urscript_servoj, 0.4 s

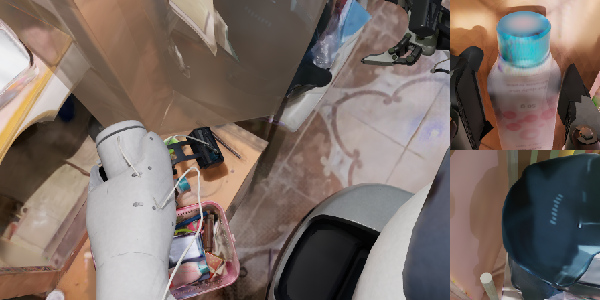R joints -145 -83 129 -131 -65 -37 -1, 251 -351 158, 93 25 -28, 27 -96 3, 121. L joints -8 -91 43 -60 37 -55 -17, 422 41 20, -13 0 -99, -81 58 10, 44. Camera 280 82 1078, 8 -15 -99, -88 -48 0
servoj([-2.5222, -1.4517, 2.2432, -2.2910, -1.1279, -0.6459, -0.0096]) # right
rq_move(0) # right
servoj([-0.1472, -1.5892, 0.7553, -1.0398, 0.6518, -0.9604, -0.2928]) # left
rq_move(162) # left

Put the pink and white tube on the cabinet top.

servoj([-0.1605, -1.6198, 0.8099, -1.0239, 0.6368, -0.9401, -0.2519]) # left
rq_move(130) # left
